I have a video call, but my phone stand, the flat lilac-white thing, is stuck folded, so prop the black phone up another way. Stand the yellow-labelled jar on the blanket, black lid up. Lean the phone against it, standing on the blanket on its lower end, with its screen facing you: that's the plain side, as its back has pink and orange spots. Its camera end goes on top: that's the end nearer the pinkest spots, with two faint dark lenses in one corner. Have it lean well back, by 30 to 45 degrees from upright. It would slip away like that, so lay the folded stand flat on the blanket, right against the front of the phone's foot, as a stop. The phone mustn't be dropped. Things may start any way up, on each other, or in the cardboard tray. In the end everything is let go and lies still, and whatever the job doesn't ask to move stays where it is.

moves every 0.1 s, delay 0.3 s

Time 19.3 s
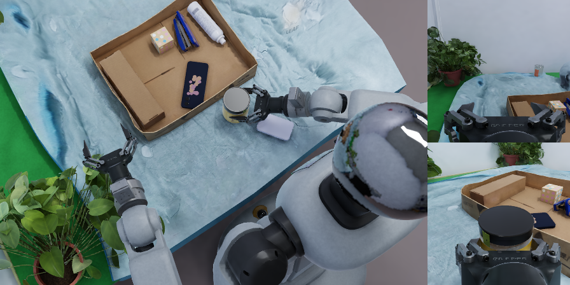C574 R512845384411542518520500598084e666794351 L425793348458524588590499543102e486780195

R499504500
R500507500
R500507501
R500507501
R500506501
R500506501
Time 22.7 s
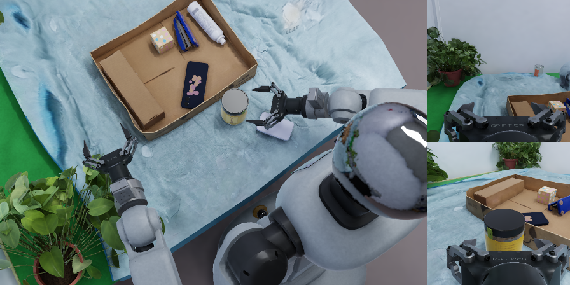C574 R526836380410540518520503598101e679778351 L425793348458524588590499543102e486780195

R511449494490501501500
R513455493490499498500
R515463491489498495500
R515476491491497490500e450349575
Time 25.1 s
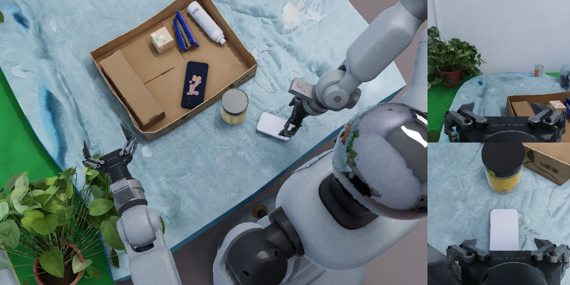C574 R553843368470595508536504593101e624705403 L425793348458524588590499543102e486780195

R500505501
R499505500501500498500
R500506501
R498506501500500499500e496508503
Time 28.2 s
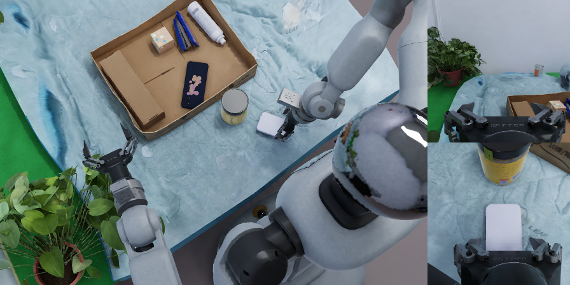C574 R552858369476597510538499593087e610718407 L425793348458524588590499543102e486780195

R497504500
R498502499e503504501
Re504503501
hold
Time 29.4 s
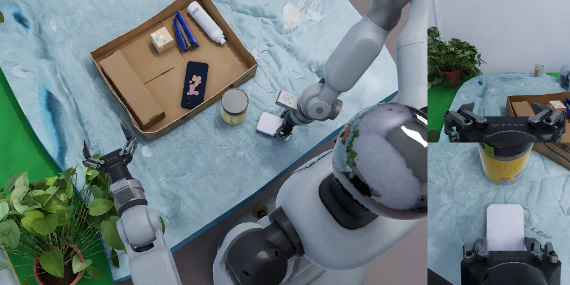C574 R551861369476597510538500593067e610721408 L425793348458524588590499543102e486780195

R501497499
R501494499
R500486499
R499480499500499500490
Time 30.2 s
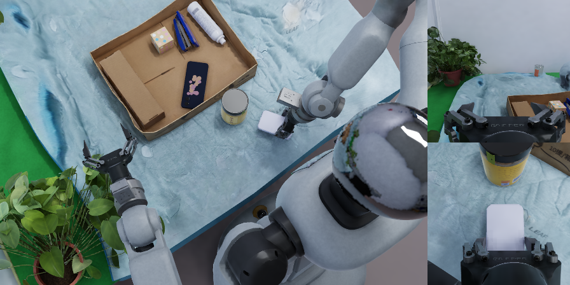C574 R551855368476597509534500594067e611716407 L425793348458524588590499543102e486780195

R489495485500481501490e488494498
R490496486500482500490
R488496486500482500490
R487496487501481501490
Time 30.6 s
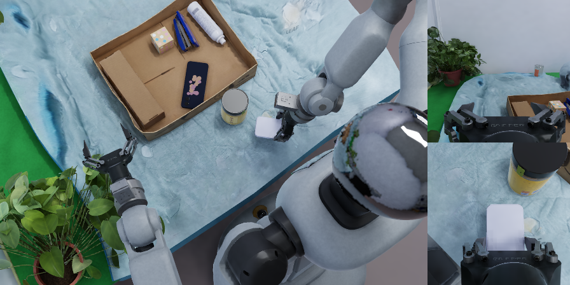C574 R547851363474597503513500599067e608711406 L425793348458524588590499543102e486780195

R488496487500481501490
R489496486500481500490
R488495488501482500490
R488495486500481501490
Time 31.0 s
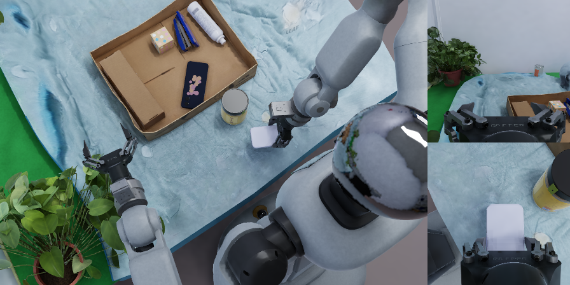C574 R543850355475597495482501598067e601708404 L425793348458524588590499543102e486780195

R489500489500484501490
R492506492501488500490
R495510495500493500490
R498511497500497500490
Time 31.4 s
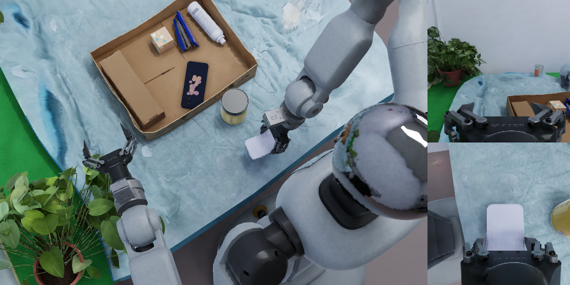C574 R539849350476597489458500591067e593706402 L425793348458524588590499543102e486780195

R499510500
R500509499e502512504
R500508500500499500490e504512505
R499504499
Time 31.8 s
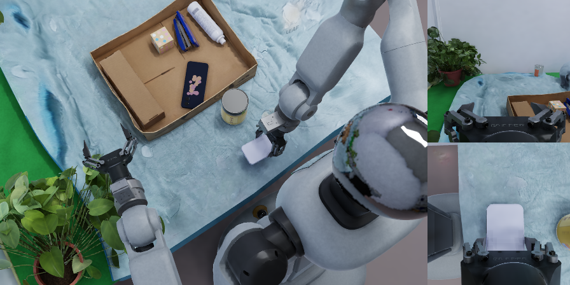C574 R537853348477597488452500588067e589708402 L425793348458524588590499543102e486780195

R499503500
R499504500
R500506500
R500505500
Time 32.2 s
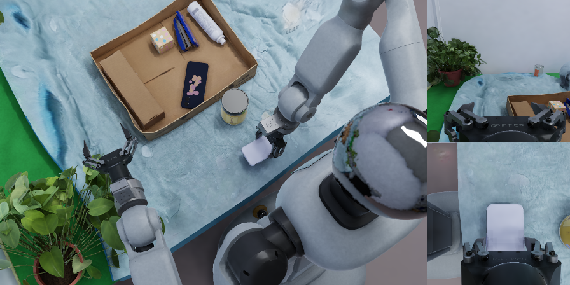C574 R537855349478597488451500587067e589711403 L425793348458524588590499543102e486780195

R501503500
hold
hold
hold
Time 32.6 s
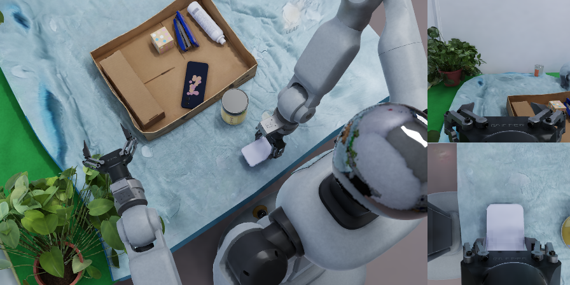C574 R537856348478597487451500587067e588712403 L425793348458524588590499543102e486780195

R500503500
R500505500
R501506500
R501504501
R500504501e504506503
R499504500e504507503
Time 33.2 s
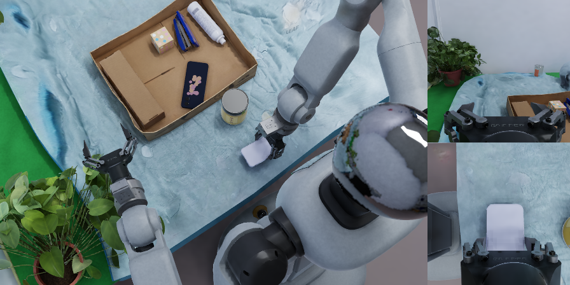C574 R537858348477597487451500587067e588714404 L425793348458524588590499543102e486780195

R499504499
R499504500
R499504501
R499504500
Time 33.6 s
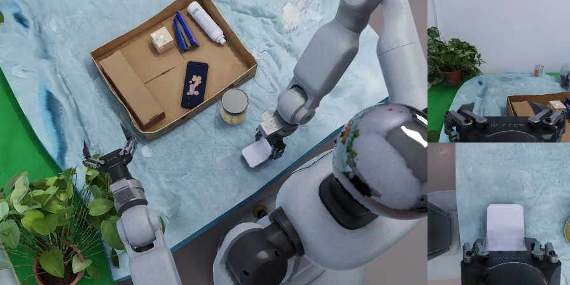C574 R538860348478597487451500587067e588716404 L425793348458524588590499543102e486780195

R500505500
R500505500
R500500500
hold
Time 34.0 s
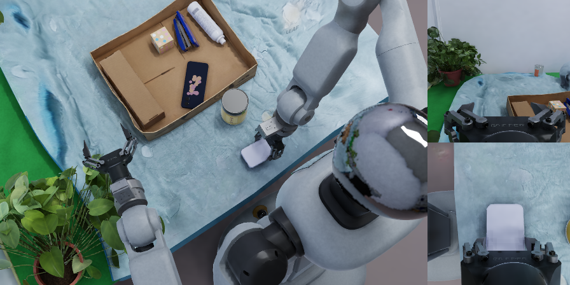C574 R537861348477597487451500587067e588717404 L425793348458524588590499543102e486780195

R500499500
hold
R500500500500500500520 L500495501498501500500
R500500500500500500520 L501490503496501500500
R500500500500500500517 L502476508492503500500
R500500500500500500506 L504469512488505500500e452470512
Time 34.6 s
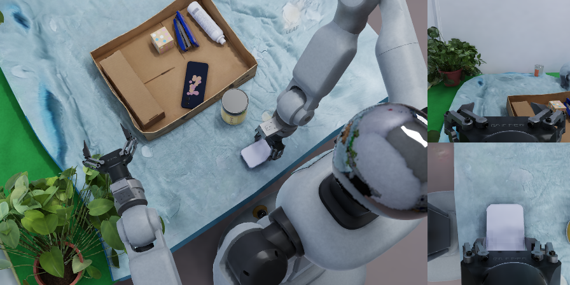C574 R537861348477597487451500587068e588718404 L425793347459526587590499543102e483778195

R501497501 L503465517487506502500e439456518
R501494501 L506473519485506502500
R503485501 L507482523484506501500
R505477502 L508490526484507501500e444413535
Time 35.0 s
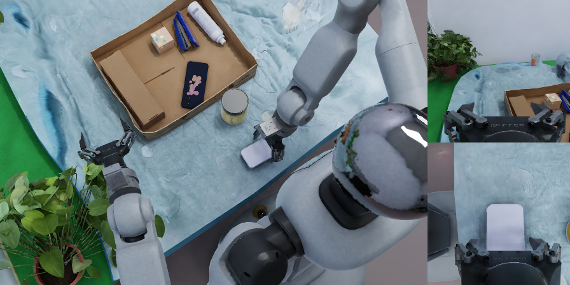C574 R537861348477597487451500587085e589716404 L427784352465541584593504537102e468766201

R505472506500500500516 L509502527485506501500
R506472509500500500516 L509509529487505501500
R504479508500500501512 L507510521490504501500
R506484513 L507513519492504500500
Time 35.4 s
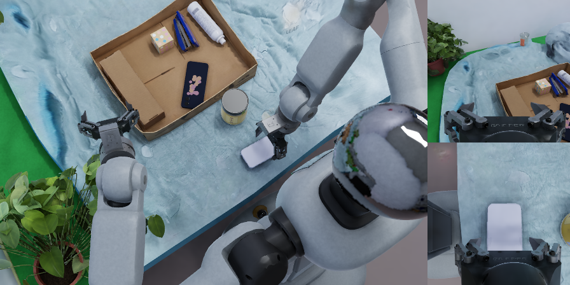C574 R539855349478597488451500587088e592712404 L431779361472557577596511527102e448742212

R509485519e514473491 L513518522492504499500
R508485522e513471490 L513516524493504500500e499445551
R509486525 L513518523494504500500e503453549
R510486525 L512522520494504500500
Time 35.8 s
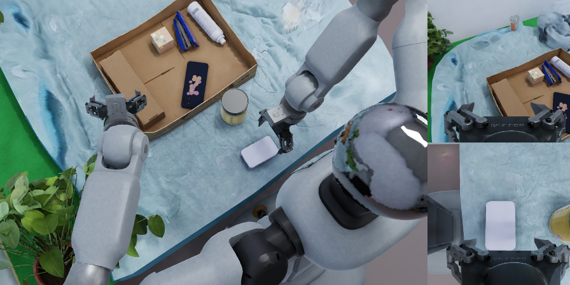C574 R541845355477596487451500587101e600701402 L437785372478568569597514517102e440712233

R508487526 L514523518494503499500
R506488525 L516521519496503498500
R506489524 L517521521497504499500
R506490522 L515523518496503499500e505490540
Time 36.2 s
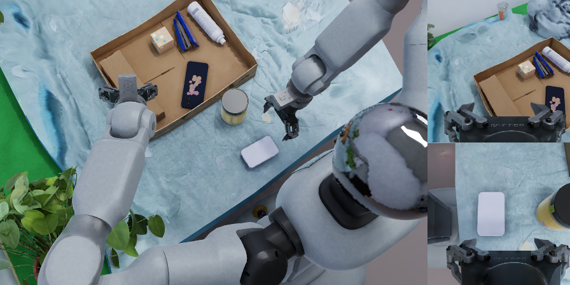C574 R545840364477597487450500587101e607692398 L444793381482575564598515510102e440697252

R505493516 L517522518496503498500e506492539
R503496510 L516524517497503498500
R502497507 L516524515497503498500
R501498504 L517524515497503498500
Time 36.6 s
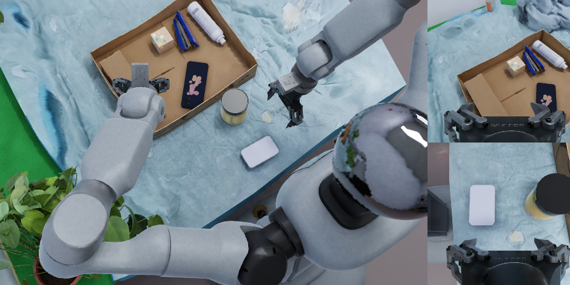C574 R547836371477597487450500587101e613688396 L450801388486578562599513505102e441694266

R501499502 L518524516498503498500
L518525515498503498500
L519525514497502498500
L519526514498502498500
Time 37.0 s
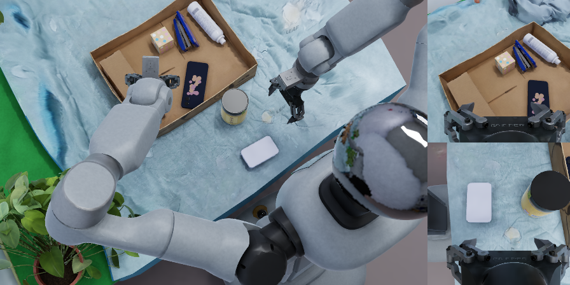C574 R548835373477597488451500587101e614687396 L458811394491581559599511500102e442696279

L518525514498503498500
L517527511498503498500
L517526512498502498500
L517527510498502498500
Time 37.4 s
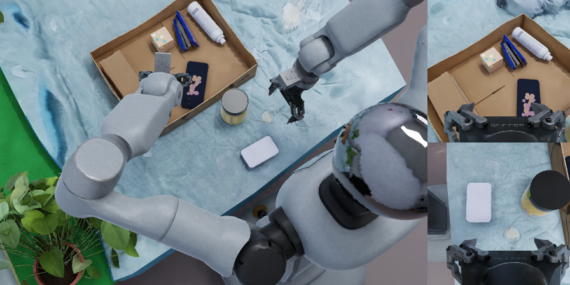C574 R548835373477597488451500587101e615687395 L467824400497583555600507495102e444701293

L517527511499502498500
L517528510499502498500
L516525508498502498500
L509514506
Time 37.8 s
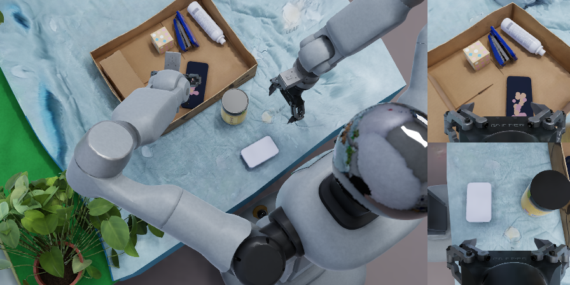C574 R548835373477597488451500587101e615687395 L474835404501585553600504491102e447708302

L507511506
L508513506500501499500
L510514504e501514507
L505510504499500499500
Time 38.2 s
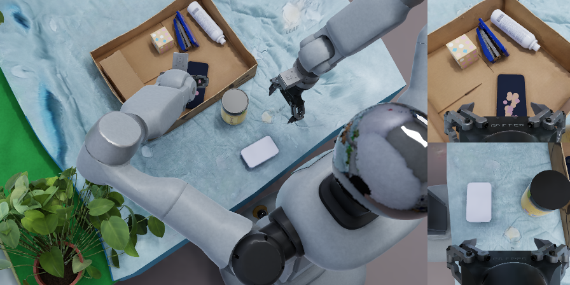C574 R548835373477597488451500587101e615687395 L479842407503585552599503490102e449713308

L505508503
L504506504
L504505502500501499500
L503504502
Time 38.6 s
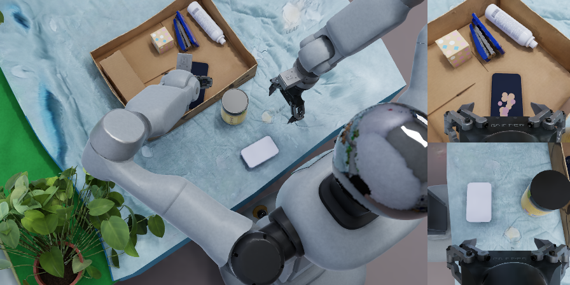C574 R548835373477597488451500587101e615687395 L482847408505586551599501488102e450717311

L502504502
L504505502
L504505502
L502503502
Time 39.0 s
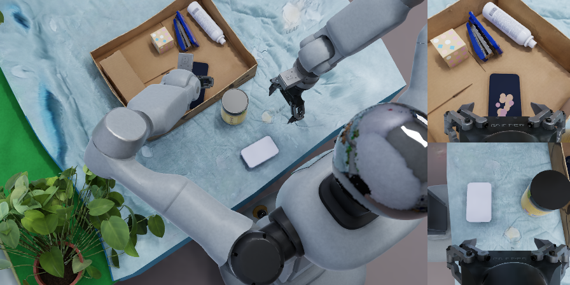C574 R548835373477597488451500587101e615687395 L483849409506586551599500488102e450719312

hold
hold
hold
hold
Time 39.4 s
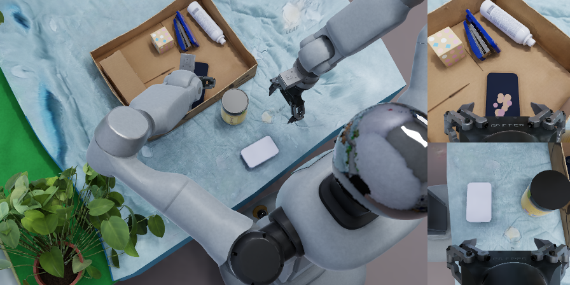C574 R548835373477597488451500587101e615687395 L484850409506586550599500488102e451720314

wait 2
L500502502499501500490
L501505503499501500490
L500504502500500500492
L501505501
L501506502
L500505502
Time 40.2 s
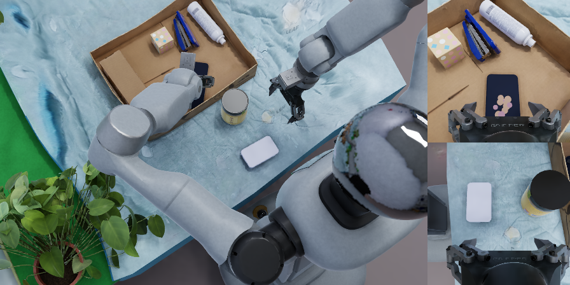C574 R548835373477597488451500587101e615687395 L485851410506586550599500487093e451721314

L500504503
L501505503500501501500
L501504502
L500505502
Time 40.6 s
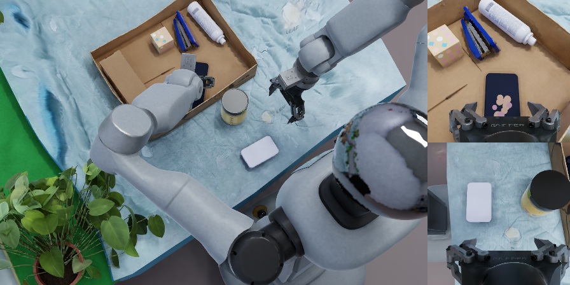C574 R548835373477597488451500587101e615687395 L485853411506586550599500487092e452722315

L499506503
L501505501
L500504502
L499506503
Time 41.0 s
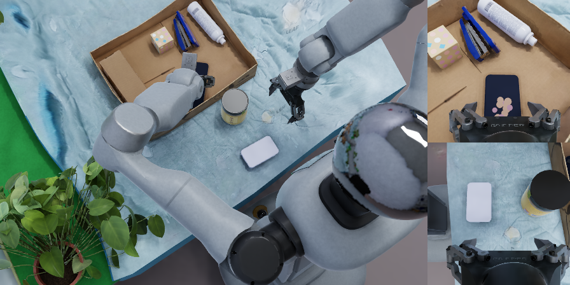C574 R548835373477597488451500587101e615687395 L485856412506586550599501486092e453724317

L500505502
L500504501
L500503502
L500504502
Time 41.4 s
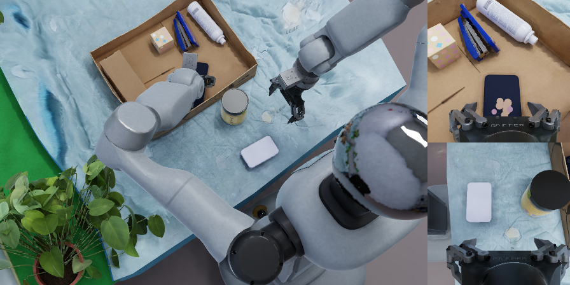C574 R548835373477597488451500587101e615687395 L486857413506586550599501486092e454726318

L500504502
L500505502
L500504502
L500504502
